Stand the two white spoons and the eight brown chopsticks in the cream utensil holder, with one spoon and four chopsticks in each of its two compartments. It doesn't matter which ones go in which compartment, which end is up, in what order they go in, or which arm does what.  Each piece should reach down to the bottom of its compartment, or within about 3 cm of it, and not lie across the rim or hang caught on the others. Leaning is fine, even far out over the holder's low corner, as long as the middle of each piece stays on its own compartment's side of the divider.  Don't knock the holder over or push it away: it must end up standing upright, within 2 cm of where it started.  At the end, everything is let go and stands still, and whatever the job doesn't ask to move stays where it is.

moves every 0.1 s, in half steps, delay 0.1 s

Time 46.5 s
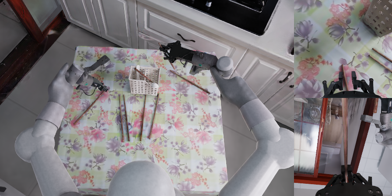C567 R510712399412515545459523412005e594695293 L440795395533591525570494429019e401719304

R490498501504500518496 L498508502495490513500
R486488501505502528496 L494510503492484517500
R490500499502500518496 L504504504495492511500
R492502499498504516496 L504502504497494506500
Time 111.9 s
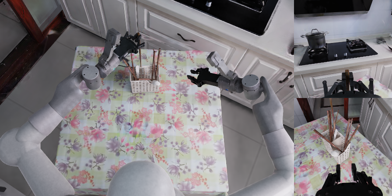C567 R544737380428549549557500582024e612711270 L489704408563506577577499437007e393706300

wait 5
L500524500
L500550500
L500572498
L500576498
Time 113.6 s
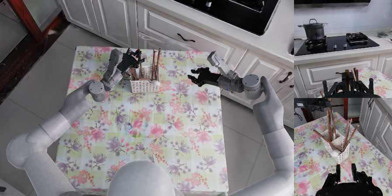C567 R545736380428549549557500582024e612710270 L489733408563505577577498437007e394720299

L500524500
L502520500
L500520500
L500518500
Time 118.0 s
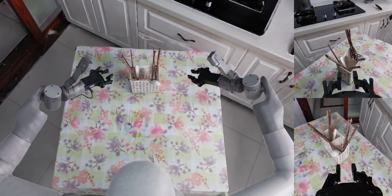C567 R545736380428549549557500582024e612710270 L456733381569539560565501424025e372709272

L485504491493504509500
L489500495495504507500
L490502499495502507500
L491504495493504509500
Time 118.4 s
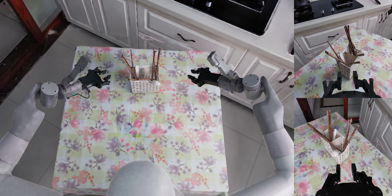C567 R545736380428549549557500582024e612710270 L454733379569545557563501423025e372708272

L489502495495504507500
L489502495496502504500
L489504495
L489502495
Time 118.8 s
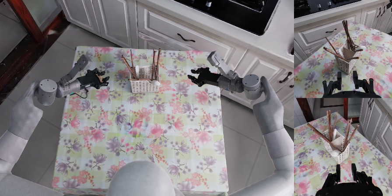C567 R545736380428549549557500582024e612710270 L453734378568550553561501421025e372707273

L492502497
hold
hold
hold
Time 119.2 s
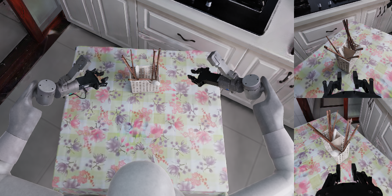C567 R545736380428549549557500582024e612710270 L452734378568550553561501421025e372707272

hold
hold
hold
hold
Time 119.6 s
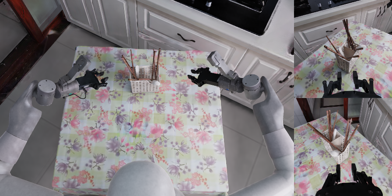C567 R545736380428549549557500582024e612710270 L451734378568550553561501421025e372707272

hold
hold
hold
hold
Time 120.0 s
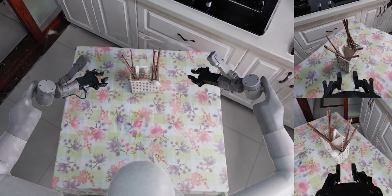C567 R545736380428549549557500582024e612710270 L451734378568550553561501421025e372707272

hold
hold
hold
hold
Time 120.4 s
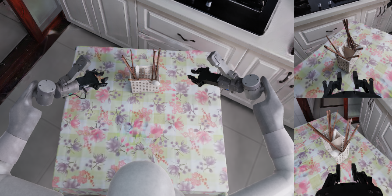C567 R545736380428549549557500582024e612710270 L451734378568550553561501421025e372707272

done
